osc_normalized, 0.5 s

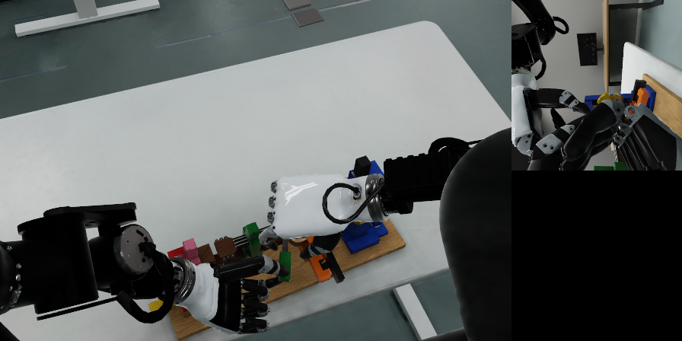R 306 38 183, -27 31 -91, 43 89 17, 32, tips -46 122 179, -51 176 197, -52 124 145, -72 130 134, -91 136 124. L 283 52 166, 24 -97 -1, 5 2 -100, 14, tips 52 117 185, 55 168 195, 55 125 144, 76 130 135, 96 133 126. Camera -14 172 858, 56 -15 -82, -26 -97 0

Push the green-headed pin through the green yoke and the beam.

[0.033, -0.116, 0.090, 0.099, 0.040, -0.116, 0.18, 0.000, 0.000, 0.000, 0.000, 0.000, 0.000, 0.000, 0.000, 0.000, 0.000, 0.000, 0.000, 0.000, 0.000, 0.000, -0.020, 0.022, -0.077, -0.017, 0.006, 0.064, 1.00, 0.000, 0.000, 0.000, 0.000, 0.000, 0.000, 0.000, 0.000, 0.000, 0.000, 0.000, 0.000, 0.000, 0.000, 0.000]
